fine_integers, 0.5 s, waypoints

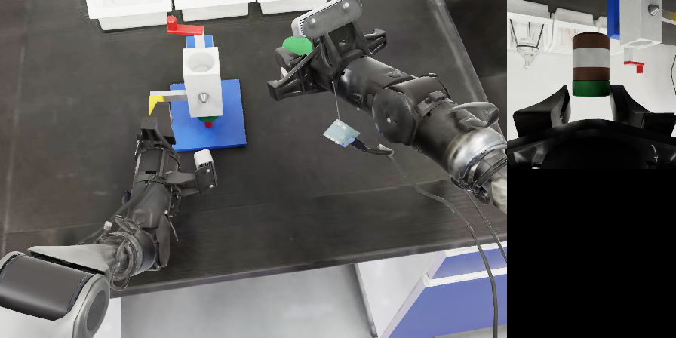R 535 -84 265, 84 36 -40, -40 92 0, 40. L 558 116 124, 98 -19 2, -1 1 100, 19. Camera 13 50 819, 52 -7 -85, -14 -99 0
53472,-8354,26477,-4049,19502,2611,3977,55804,11564,12438,12748,10637,10692,1914

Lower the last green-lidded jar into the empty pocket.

53464,-8342,26465,-4054,19496,2593,0,55307,10162,12538,12938,10360,10515,728
